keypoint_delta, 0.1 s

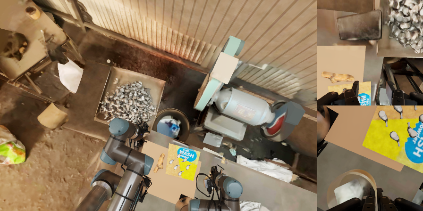R 325 1138 -185, 0 100 0, -12 0 99, 6. L -63 1042 43, 33 94 -10, 28 0 96, 52. Camera 1234, 1 98 21, 100 -1 0

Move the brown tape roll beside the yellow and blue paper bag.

R472532488498499507500500494 L500500500499500496501500504
